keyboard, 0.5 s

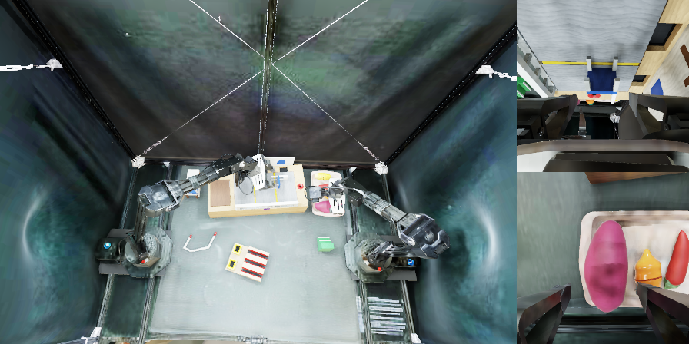R 352 1167 401, 1 100 0, 4 0 100, 65. L 98 1096 490, 62 78 5, -9 0 100, 62. Camera 1249, 2 90 43, 100 -3 0

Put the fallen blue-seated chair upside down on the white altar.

L> d2 f6 s1
